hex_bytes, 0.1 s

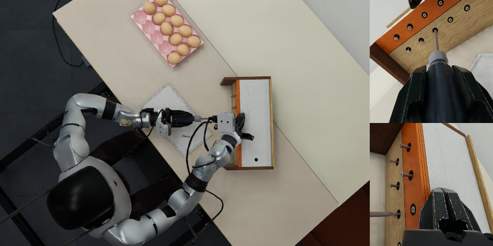R 182 1091 64, 46 50 73, 82 -56 -13, 0. L 15 1151 57, 100 5 0, -3 58 -82, 26. Camera 1221, 0 100 4, 100 0 0

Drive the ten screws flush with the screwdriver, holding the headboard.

7FA7FE8037FF7F17F0FFF7FB8038027FE80D98AFFF
